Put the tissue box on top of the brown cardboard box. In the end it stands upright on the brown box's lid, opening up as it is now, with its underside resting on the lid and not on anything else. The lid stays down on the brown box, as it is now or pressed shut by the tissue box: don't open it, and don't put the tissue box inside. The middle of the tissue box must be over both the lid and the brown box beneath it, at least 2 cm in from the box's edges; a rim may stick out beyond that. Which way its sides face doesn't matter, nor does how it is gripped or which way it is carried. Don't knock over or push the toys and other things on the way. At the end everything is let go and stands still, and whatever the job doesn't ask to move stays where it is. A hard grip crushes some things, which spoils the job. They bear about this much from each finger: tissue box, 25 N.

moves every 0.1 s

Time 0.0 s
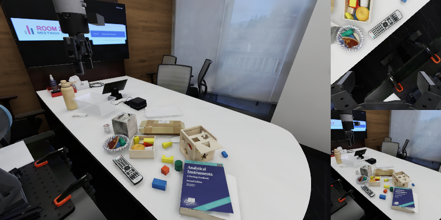C526 R433528377500600500515500401085

R499504506500499500470
R499507512500498500470
R497517528500494500470
R495525542500490500490
R492537561500484500480
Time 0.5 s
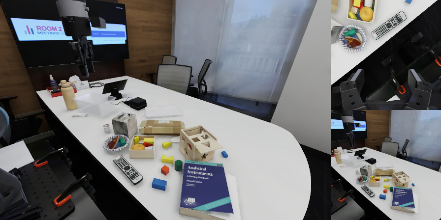C526 R433530382501600501519500402058

R490546575500478501494
R488553586499472501500
R487558593499468501500
R486560597499464501500
R486560599499461500500
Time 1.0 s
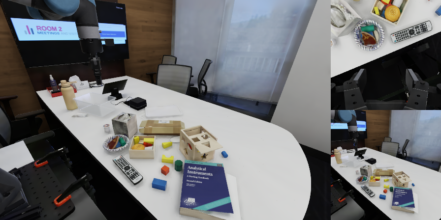C526 R430545408500600500546500411055

R486561599500460500500
R486561599500459500500
R486564597500460500500
R486566596500460500500
R487572591500463500500
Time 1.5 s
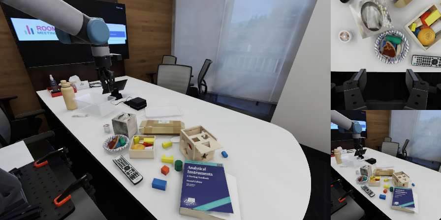C526 R425563437500600500578500438055

R488578587499465500500
R489583574499471500500
R490586564499476500500
R492581546499484500500
R494574533500490500500
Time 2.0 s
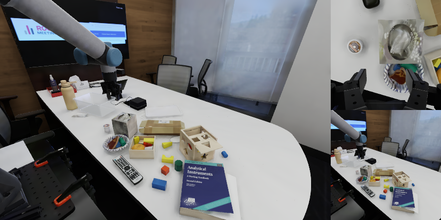C526 R422586459500600500593500462055

R496560520500494500500
R497547511500497500500
R498532506
R498520502
R498512500
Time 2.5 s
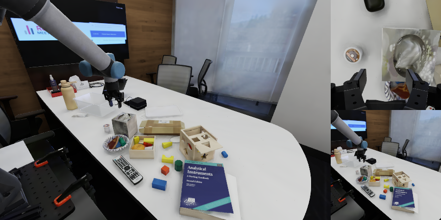C526 R422599463501600501594500466055

R498508499
R498505498
R498504498
R498504498
R498503498
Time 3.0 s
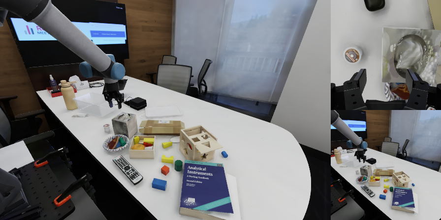C526 R421600463500600500594500466055

R499502499
hold
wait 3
R502504502
R504510504
R506524507500502500500
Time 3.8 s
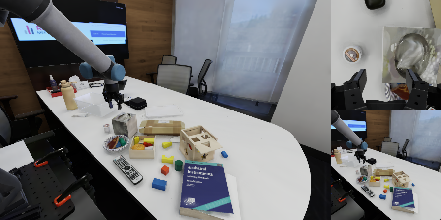C526 R421602463500600500594500466055

R508537510500503500500
R508548509500504500500
R507555508500504500500
R505553505
R504548503
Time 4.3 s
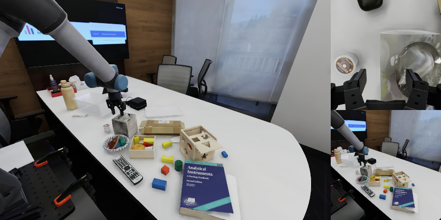C526 R422616465500600499593500463055

R503538502
R503530502
R503520501
R502512501
R502506501
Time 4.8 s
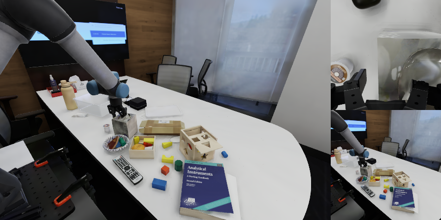C526 R422624465500600499593500463055

R502503501
R502501501
R502500501
R502499501
R502499501
R502499500
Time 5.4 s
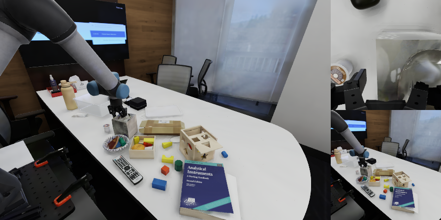C526 R423625465500600500593500462055

hold
hold
R500500500500500500461
R500500500500500500461
R499500500500499500461
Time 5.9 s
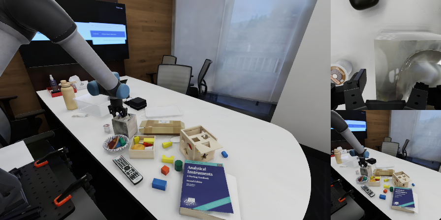C526 R423625465500600500593500462050

hold
R499500500500499500472
R499500500500500500486
hold
hold
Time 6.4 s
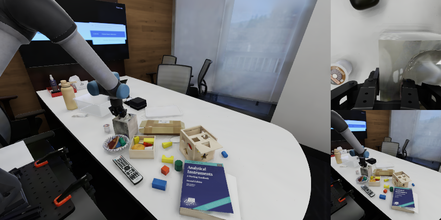C526 R423625465500600500593500462016

hold
hold
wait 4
R500495500
R500489500
R500476500
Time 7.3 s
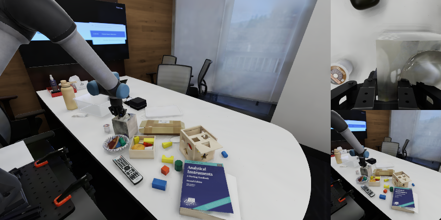C526 R423624465500600500593500462016

R500463500
R501447500
R501434500
R501431501
R501432501
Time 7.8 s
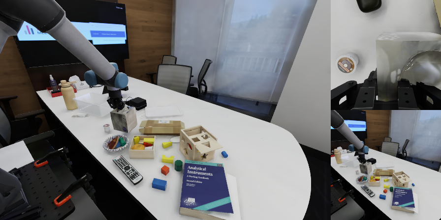C526 R423610465500600499593500462016

R501443501
R501454501
R501468501
R501480502
R501488502
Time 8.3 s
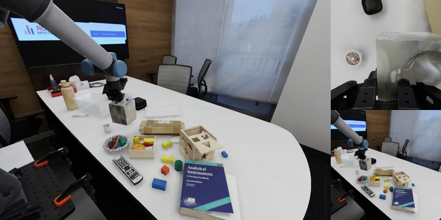C526 R423598465500600499593500462016

R502492502
R502494502
R502495502
R501496501
R501498501
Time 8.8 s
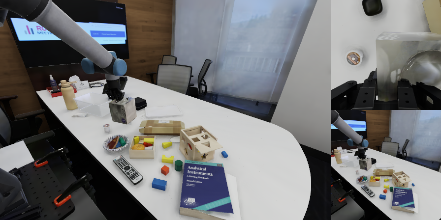C526 R423596465500600500593500462016

hold
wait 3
R506501500
R511500501500499500500
R525500502500497500500
R538500503500495500500
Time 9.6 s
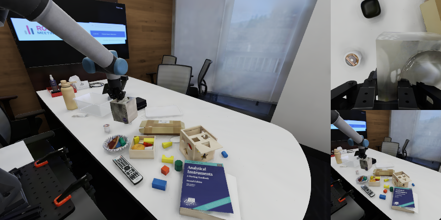C526 R426595466500600500593500463016

R557501504500491500500
R572501505500488501500
R586501507499485501500
R595501507499482501500
R601501508499481500500
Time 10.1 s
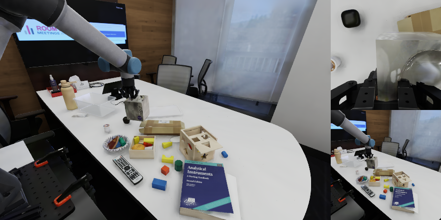C526 R447594469500600500597500476016

R604501508499480500500
R602507507499482500500
R600512507499483500500
R582527505499488501500
R564540503500492501500
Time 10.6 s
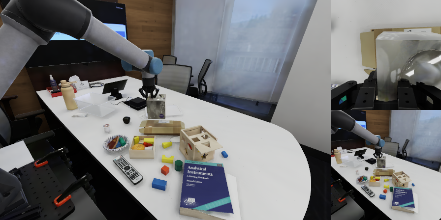C526 R477596472500600500600500493016

R542546501500495501500
R524548500
R513543500
R506538500
R502532499
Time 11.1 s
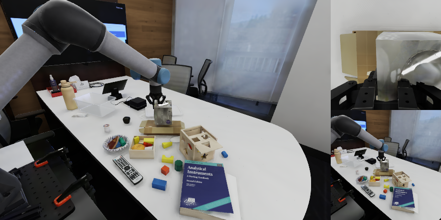C526 R485608473500600500600500497016

R501527499
R500520499
R499515499
R499511498
R498509498
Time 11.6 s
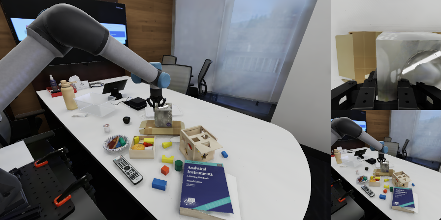C526 R485612473500600501600500497016

R498507498
R499505498
R499503499
hold
hold
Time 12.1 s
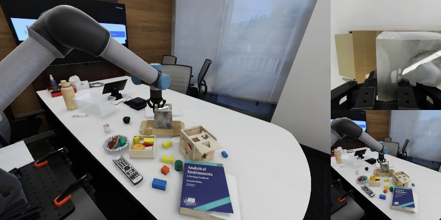C526 R485614473500600500600500497016

hold
hold
hold
R500499500500500500539
R500499500500500500539
R500499500500500500539
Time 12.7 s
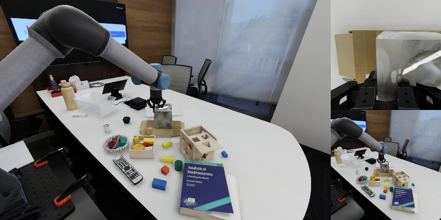C526 R485614473500600500600500497021

R500499500500500500539
R500498500500500500529
R501498500500500500515
R501498500
R501498501
R501498501
R501498501
R501498501
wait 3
R500495500
R500491500
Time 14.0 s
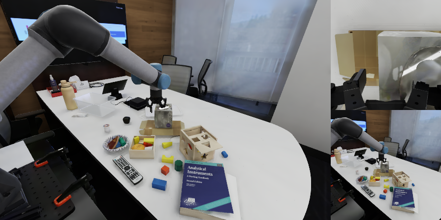C526 R485613473499600500600501497055

R500480500
R500470500
R500455500
R500443500
R500440500
